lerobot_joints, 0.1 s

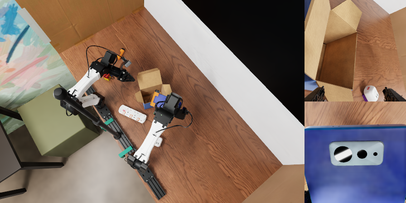R joints 24 89 103 -73 -6 83, 331 -87 308, 42 27 -87, -74 -45 -50, 76. L joints 21 58 50 -48 59 -7, 259 196 255, 58 -69 -44, -16 -62 77, 46. Camera 56 -272 1349, 19 24 -95, 81 -59 1
{"right_j1.pos": 23.6, "right_j2.pos": 89.4, "right_j3.pos": 102.8, "right_j4.pos": -73.0, "right_j5.pos": -5.6, "right_j6.pos": 83.4, "right_grip.pos": 80, "left_j1.pos": 21.2, "left_j2.pos": 58.2, "left_j3.pos": 49.9, "left_j4.pos": -47.9, "left_j5.pos": 59.4, "left_j6.pos": -6.8, "left_grip.pos": 48}

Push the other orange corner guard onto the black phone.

{"right_j1.pos": 23.6, "right_j2.pos": 89.4, "right_j3.pos": 102.8, "right_j4.pos": -73.0, "right_j5.pos": -5.6, "right_j6.pos": 83.4, "right_grip.pos": 37, "left_j1.pos": 27.0, "left_j2.pos": 60.9, "left_j3.pos": 52.0, "left_j4.pos": -51.4, "left_j5.pos": 56.8, "left_j6.pos": 3.4, "left_grip.pos": 49}
